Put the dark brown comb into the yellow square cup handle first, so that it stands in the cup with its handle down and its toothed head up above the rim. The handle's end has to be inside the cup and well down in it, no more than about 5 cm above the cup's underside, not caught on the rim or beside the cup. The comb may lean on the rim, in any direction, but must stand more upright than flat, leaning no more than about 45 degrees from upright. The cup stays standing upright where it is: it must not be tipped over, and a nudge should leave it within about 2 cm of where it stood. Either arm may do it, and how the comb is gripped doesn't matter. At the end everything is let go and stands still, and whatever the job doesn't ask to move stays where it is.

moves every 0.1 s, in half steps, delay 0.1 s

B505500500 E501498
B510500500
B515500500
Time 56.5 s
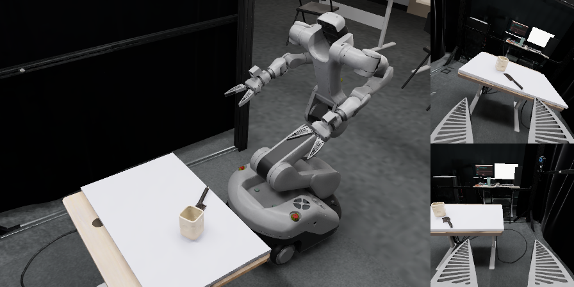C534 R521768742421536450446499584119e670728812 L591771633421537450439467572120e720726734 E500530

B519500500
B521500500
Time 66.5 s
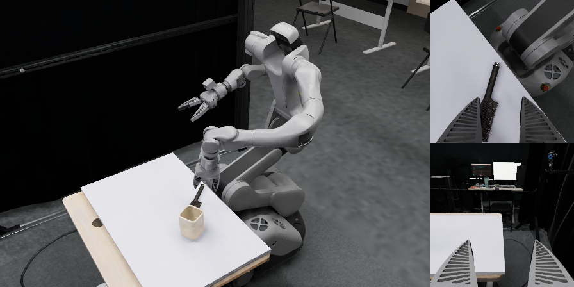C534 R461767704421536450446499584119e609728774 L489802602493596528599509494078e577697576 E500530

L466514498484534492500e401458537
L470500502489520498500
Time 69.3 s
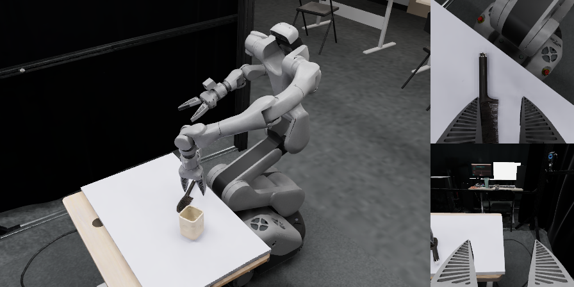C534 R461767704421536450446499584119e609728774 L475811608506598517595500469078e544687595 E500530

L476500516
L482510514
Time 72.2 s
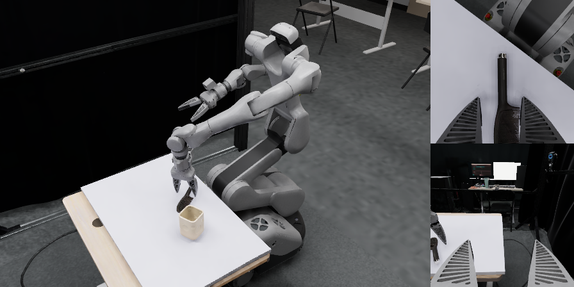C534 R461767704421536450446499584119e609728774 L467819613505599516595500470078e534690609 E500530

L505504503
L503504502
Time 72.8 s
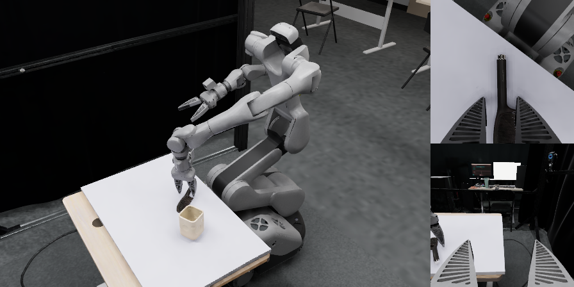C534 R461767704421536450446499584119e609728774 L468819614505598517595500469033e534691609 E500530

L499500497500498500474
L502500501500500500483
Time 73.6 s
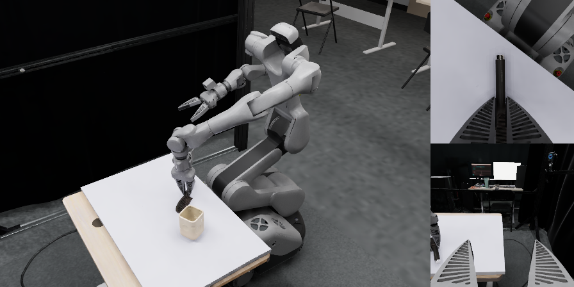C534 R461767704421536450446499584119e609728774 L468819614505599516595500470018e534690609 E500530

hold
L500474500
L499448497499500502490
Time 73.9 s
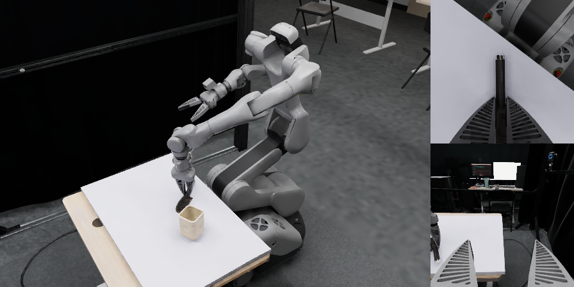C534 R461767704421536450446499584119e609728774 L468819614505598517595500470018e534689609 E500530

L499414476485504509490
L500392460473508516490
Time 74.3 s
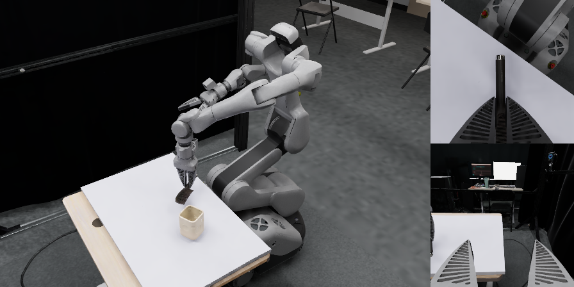C534 R461768704421536450446499584119e609728774 L469801609497600503593504463018e542668602 E500530

L496406436467512522490
L494416435467512522490
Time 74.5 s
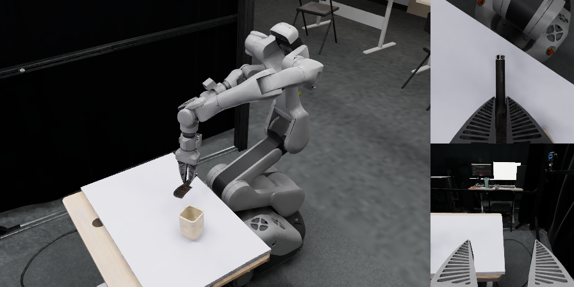C534 R461768704421536450446499584119e609728774 L469793603490599491591506458018e547658600 E500530

L496426431469512523490
L497430434468512525490
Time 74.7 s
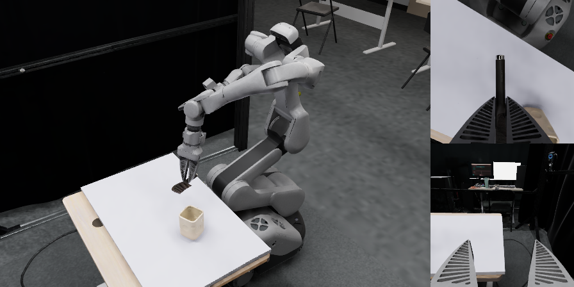C534 R461768704421536450446499584119e609728774 L469786596482597481588507453018e552651600 E500530

L498436432469512523490
L497440434467512522490e545466488
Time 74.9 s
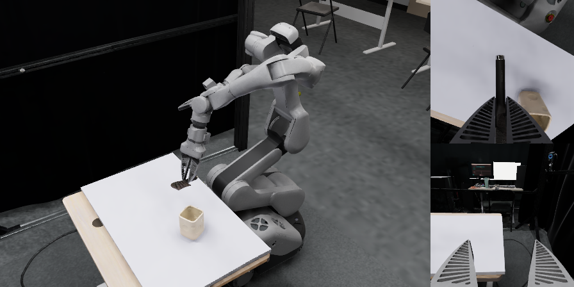C534 R461768704421536450446499584119e609728774 L470781589473592472585508448018e556647599 E500530

L498446432467512522490e539476487
L505456432470510521490
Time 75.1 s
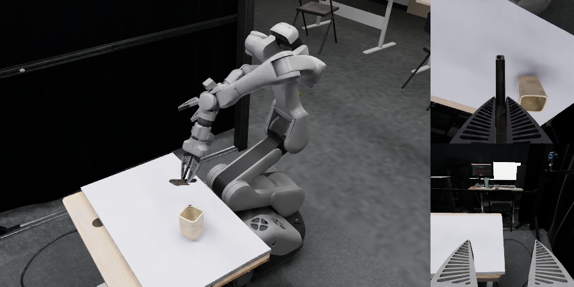C534 R461768704421536450446499584119e609728774 L470776582465586462582508443018e560644598 E500530

L498470461483506515490
L497470463482508514490
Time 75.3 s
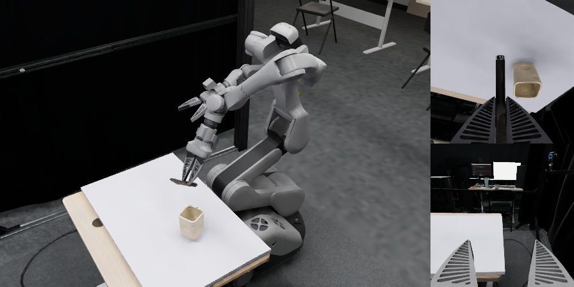C534 R461768704421536450446499584119e609728774 L470773578460581457580508440018e562643597 E500530

L499466442471512520490
L500466436469512523490
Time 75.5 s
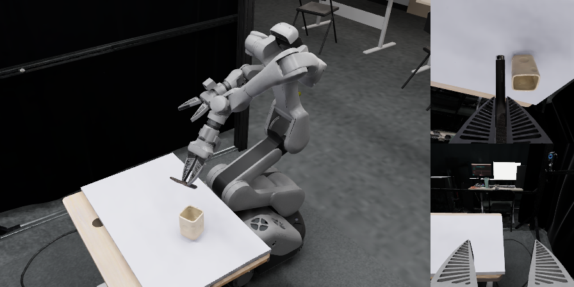C534 R461768704421536450446499584119e609728774 L471771573455576453578507437018e563643597 E500530

L497468441470512521490
L497480467483508513490
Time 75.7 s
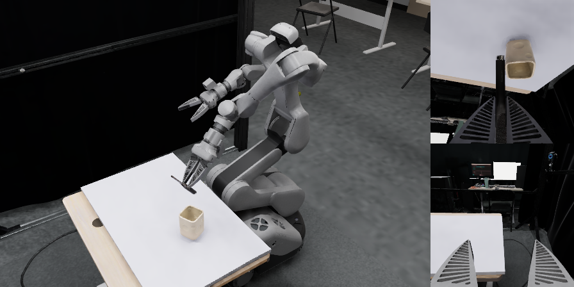C534 R461768704421536450446499584119e609728774 L471768565446564446574505432018e562643597 E500530

L496486472484508514490e493522489
L497488463479510515490e486536484
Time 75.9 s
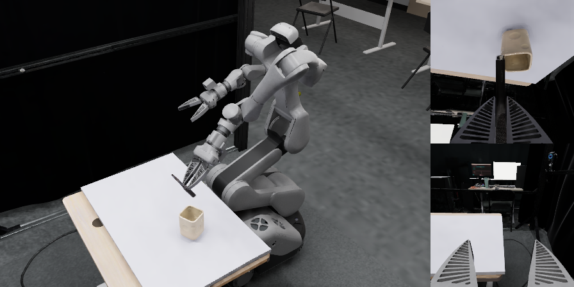C534 R461768704421536450446499584119e609728774 L471766563443561445572505430018e561645597 E500530

L508498460481506512490
L503500481491502506490
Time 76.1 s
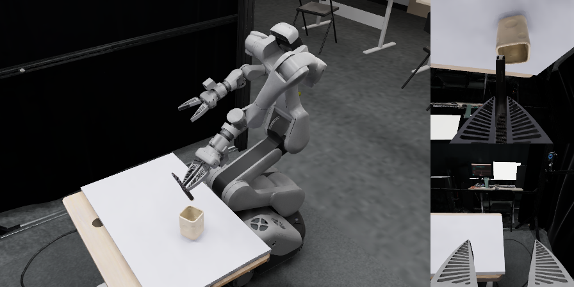C534 R461768704421536450446499584119e609728774 L471766559438554443569503428018e560648595 E500530

L499502483494502506490
L497500479490504508490
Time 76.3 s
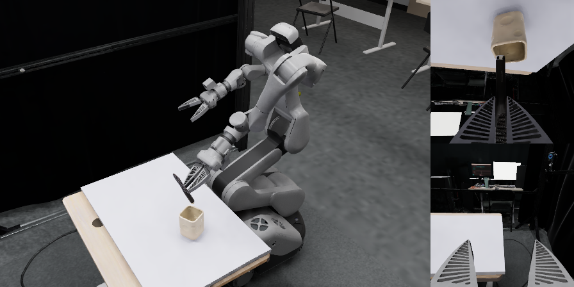C534 R461768704421536450446499584119e609728774 L471766557436550442568502427018e558651595 E500530

L498502480491504506490e498534480
L498502485492502505490e509532475
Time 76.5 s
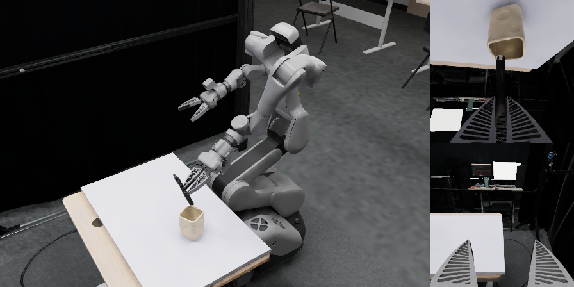C534 R461768704421536450446499584119e609728774 L470766556433546442566501425018e558653594 E500530

L506506480493500503490
L504506486495500504490
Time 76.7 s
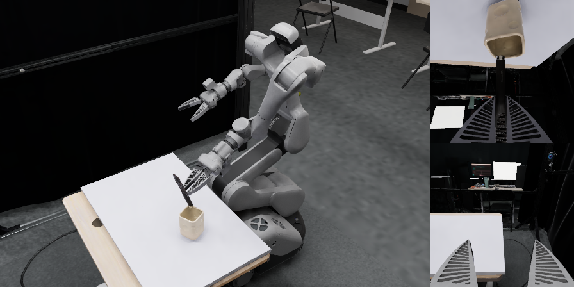C534 R461768704421536450446499584119e609728774 L471767554433545441566500425018e558656592 E500530

L501502487495500504490
L497500489495502504490e522526473
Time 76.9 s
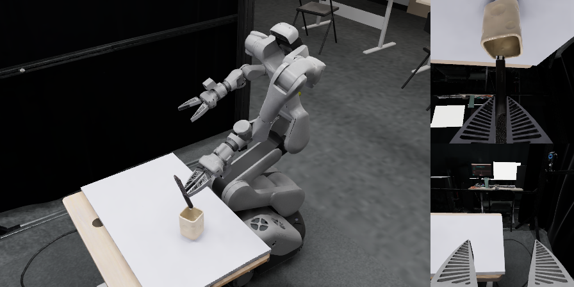C534 R461768704421536450446499584119e609728774 L471767553432543440566500425018e558658591 E500530

L499498487495502504490e530528467
L509506482
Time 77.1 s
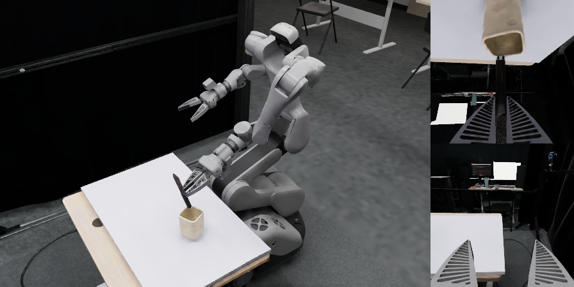C534 R461768704421536450446499584119e609728774 L470767553431541441565499424018e559660589 E500530

L504502493
Le510506492
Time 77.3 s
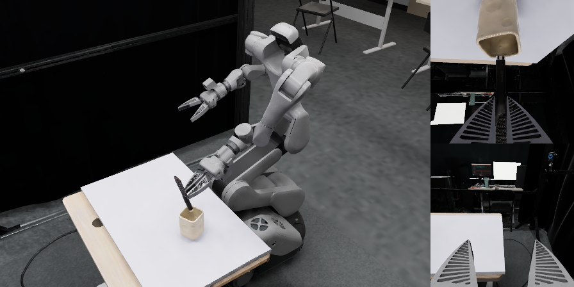C534 R461768704421536450446499584119e609728774 L472767551431541440565499424018e561661587 E500530

L498496499e509504494
L500500496
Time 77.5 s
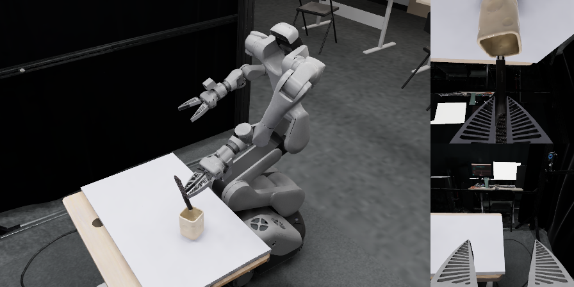C534 R461768704421536450446499584119e609728774 L471767552431541440565499424018e561662587 E500530

L500498496
hold
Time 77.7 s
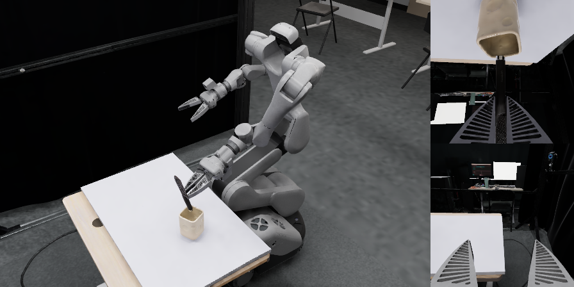C534 R461768704421536450446499584119e609728774 L471767551431541440565499424018e562662587 E500530

hold
L501516498
L501532498
L501556503
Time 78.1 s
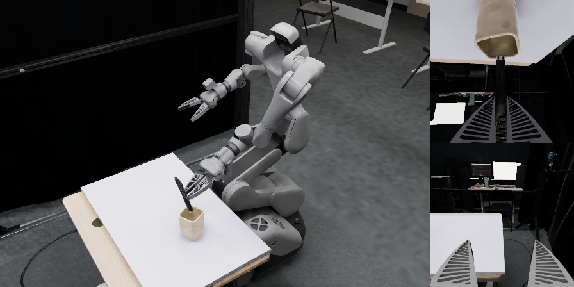C534 R461768704421536450446499584119e609728774 L472769550431540440566499425018e561664587 E500530

L501568506e499578478
L503556507e514566474
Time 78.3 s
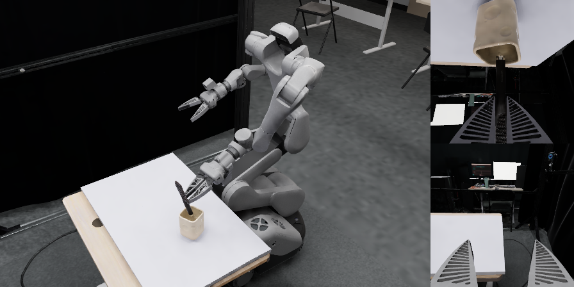C534 R461768704421536450446499584119e609728774 L470775552430539441565500424018e560670585 E500530

L515558495
L508550498
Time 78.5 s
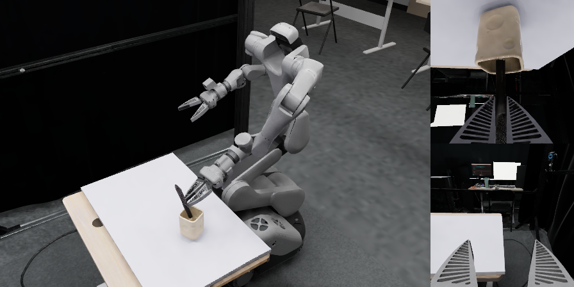C534 R461768704421536450446499584119e609728774 L471779551431540440565500424018e560675584 E500530

L503542502e507548488
L501532506e516544486
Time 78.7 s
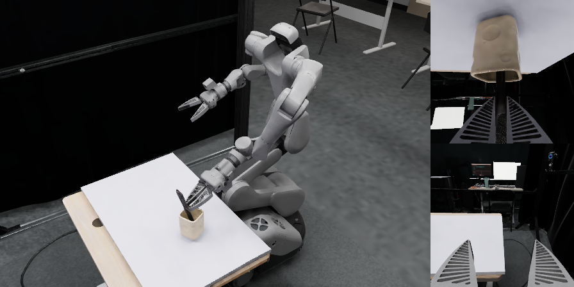C534 R461768704421536450446499584119e609728774 L472783551431540440565500424018e560679583 E500530

L511530497
L507524500
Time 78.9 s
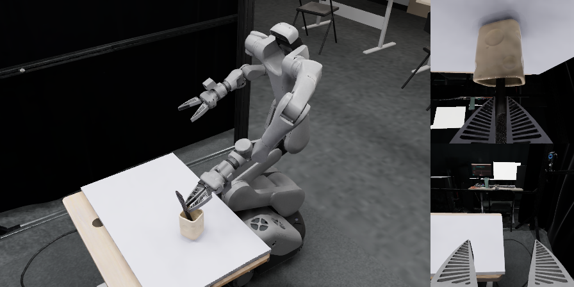C534 R461768704421536450446499584119e609728774 L472786551431540440565500424018e562682582 E500530

L499518502
L498514503e514526492
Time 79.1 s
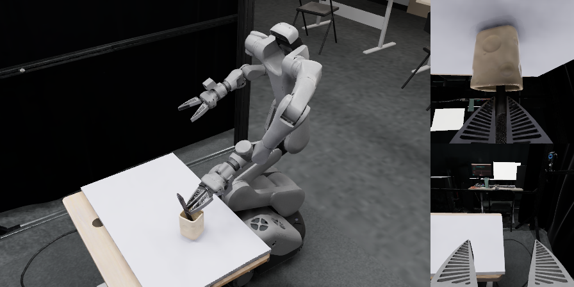C534 R461768704421536450446499584119e609728774 L473789551431541440566499425018e562685582 E500530

L498510503e518524490
L510518495
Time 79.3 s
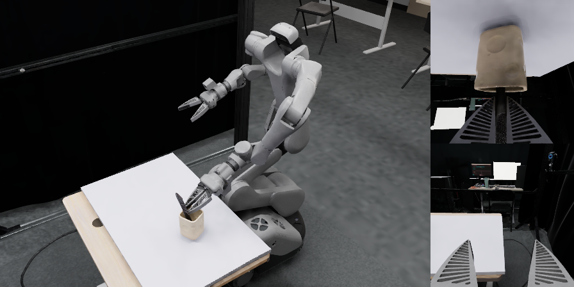C534 R461768704421536450446499584119e609728774 L472790552431540440565500424018e563686581 E500530

L504514498
L499510502
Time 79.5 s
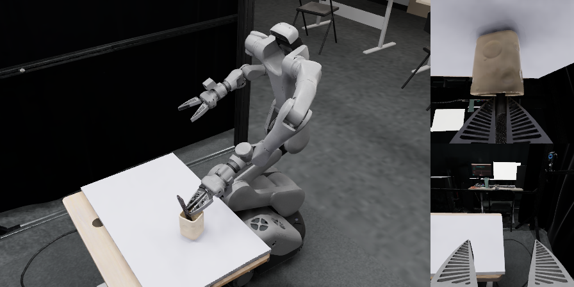C534 R461768704421536450446499584119e609728774 L473791551431541440566499425018e564688581 E500530

L498508503
L495502504e510514495
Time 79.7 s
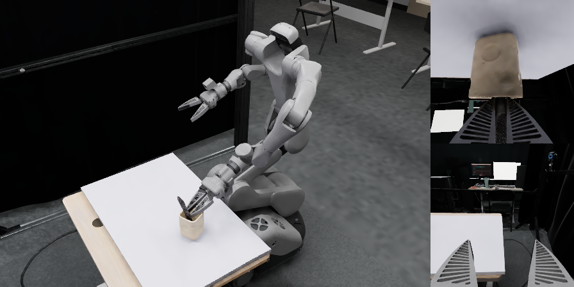C534 R461768704421536450446499584119e609728774 L473793551431541440566499425018e564689581 E500530

L495498504e510510495
L505504496
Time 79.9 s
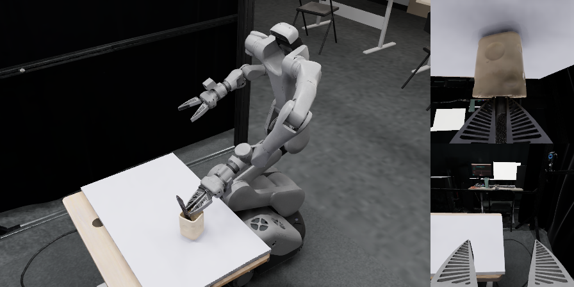C534 R461768704421536450446499584119e609728774 L472792552431540440565500424018e564689580 E500530

hold
hold
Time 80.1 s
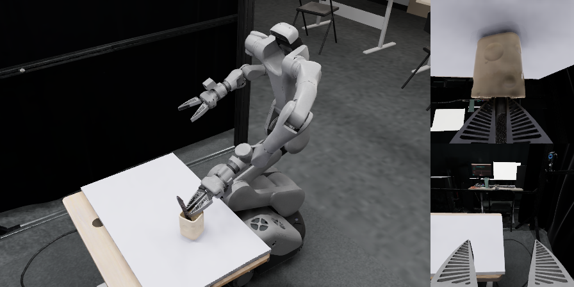C534 R461768704421536450446499584119e609728774 L472792552431540440566500424018e565689580 E500530

hold
hold
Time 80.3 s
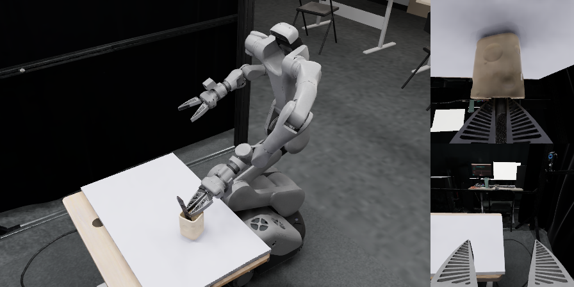C534 R461768704421536450446499584119e609728774 L472792551431540440566499424018e565689580 E500530

hold
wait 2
L499500502499500502514
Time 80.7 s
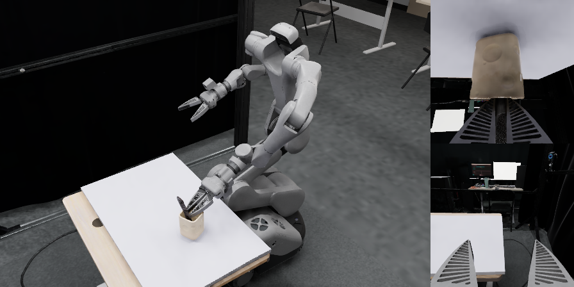C534 R461768704421536450446499584119e609728774 L473792551431540440565499424018e565690580 E500530

L499500502499500502510
L500500500500500500507
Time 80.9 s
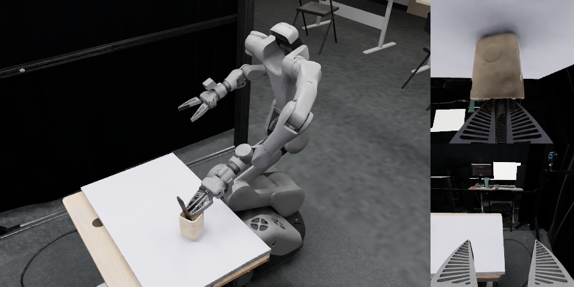C534 R461768704421536450446499584119e609728774 L473793552431540440565499424027e565690580 E500530

hold
hold
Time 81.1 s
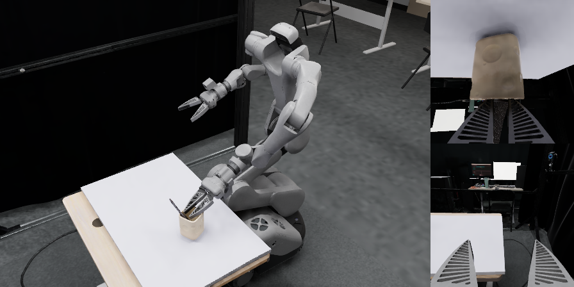C534 R461768704421536450446499584119e609728774 L472792551431540440565499424027e565690580 E500530

hold
L514492511500500500510
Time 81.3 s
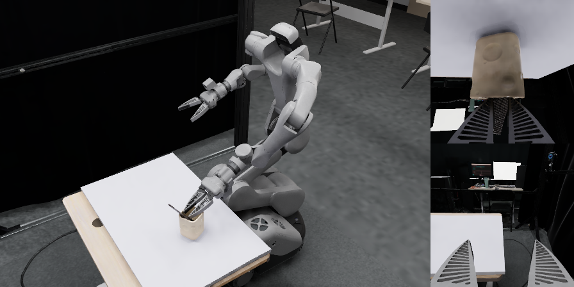C534 R461768704421536450446499584119e609728774 L472792551431540440565499424027e565690580 E500530

L527484524500500500510
L541464536500498500529
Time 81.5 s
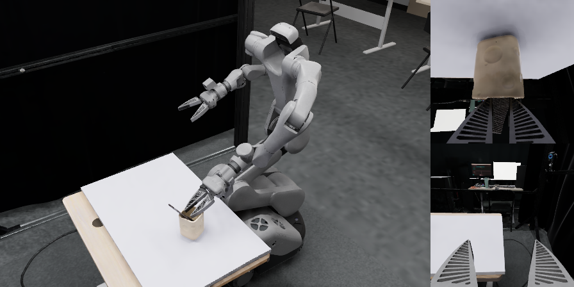C534 R461768704421536450446499584119e609728774 L474792553431540440565499424033e565689580 E500530

L551450544500498500525
L544446539501500503531e562484477
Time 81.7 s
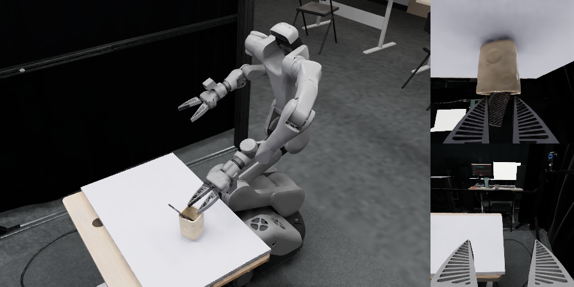C534 R461768704421536450446499584119e609728774 L481787559431541440565498424058e568686579 E500530

L537450531501500503520e574494473
L533478507500496500510
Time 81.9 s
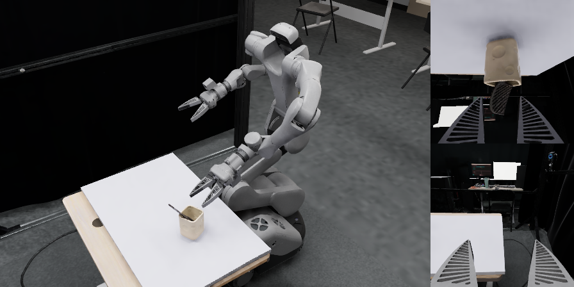C534 R461768704421536450446499584119e609728774 L484782563430540440565499424077e573685577 E500530

L513492499
hold
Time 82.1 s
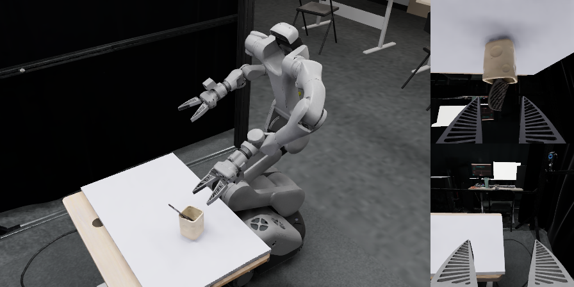C534 R461768704421536450446499584119e609728774 L485781563431540440565499424077e576685576 E500530

hold
hold
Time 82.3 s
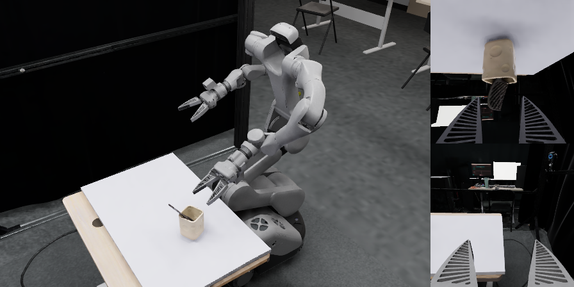C534 R461768704421536450446499584119e609728774 L485781563431540440566499424078e576685576 E500530

hold
hold
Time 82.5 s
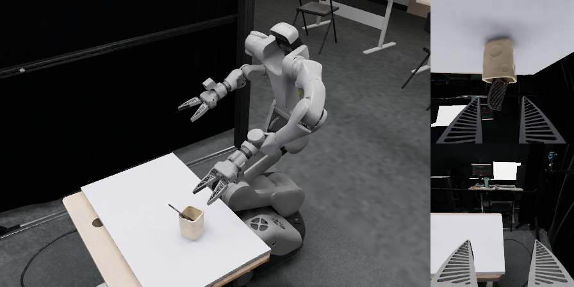C534 R461768704421536450446499584119e609728774 L485781563431540440566499425078e576685576 E500530

hold
hold
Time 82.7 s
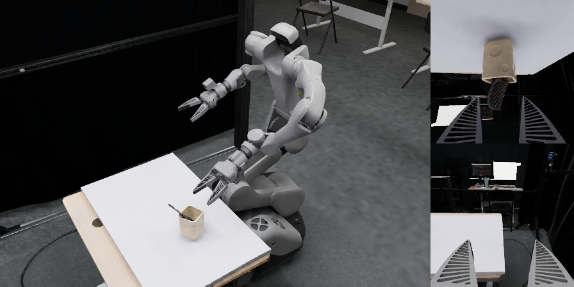C534 R461768704421536450446499584119e609728774 L485781563431540440566499425078e576685576 E500530

hold
hold
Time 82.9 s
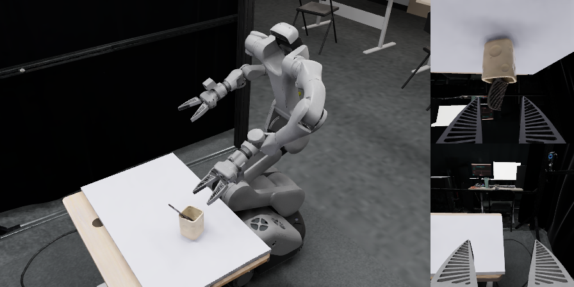C534 R461768704421536450446499584119e609728774 L485781563431540440566499425078e576685576 E500530

hold
hold
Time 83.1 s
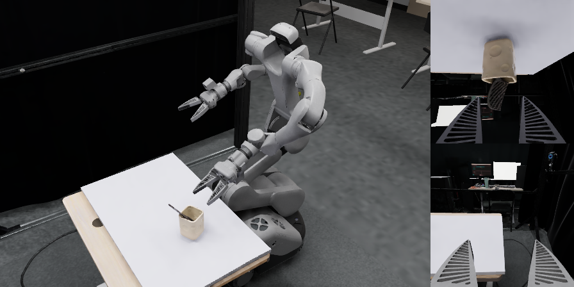C534 R461768704421536450446499584119e609728774 L485781563431540440566499425078e576685576 E500530

hold
hold
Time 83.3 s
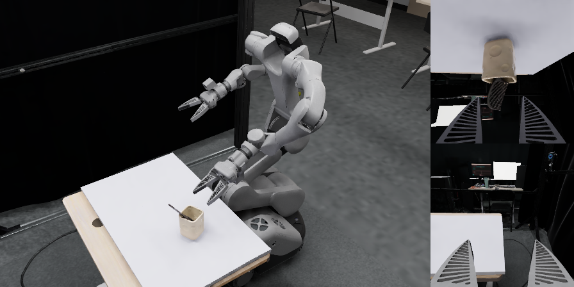C534 R461768704421536450446499584119e609728774 L485781563431540440566499425078e576685576 E500530

done
